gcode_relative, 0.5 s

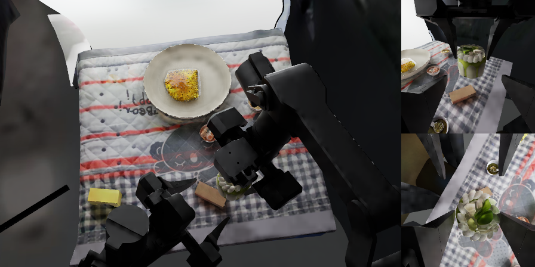R 366 -92 111, -17 31 -94, 87 49 0, 61. L 326 -32 106, 52 -78 -34, -83 -56 0, 86. Camera 153 0 766, 42 -5 -91, -10 -100 0

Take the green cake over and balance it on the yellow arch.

T1 G91 G1 X-1.0 Y0.5 Z0.5 A0.2 B0.0 C2.9 S50.9
T2 G91 G1 X0.6 Y0.6 Z0.3 A0.1 B-0.3 C0.6 S86.0
